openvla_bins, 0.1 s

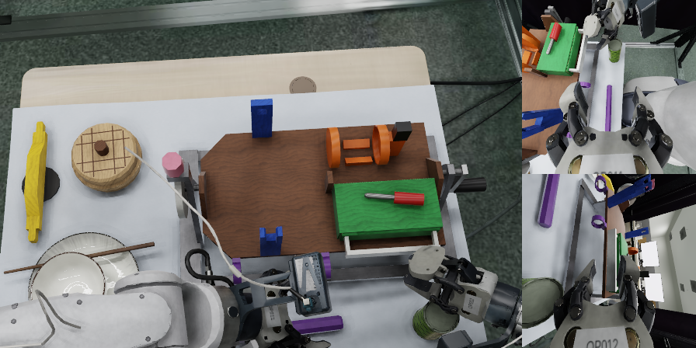R 218 139 880, -87 -31 39, -3 -75 -67, 39. L 77 181 805, 82 8 57, 17 92 -36, 84. Camera 1014, 0 -37 -93

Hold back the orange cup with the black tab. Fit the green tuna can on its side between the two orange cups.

135 125 122 111 129 130 81 140 131 139 131 135 125 171
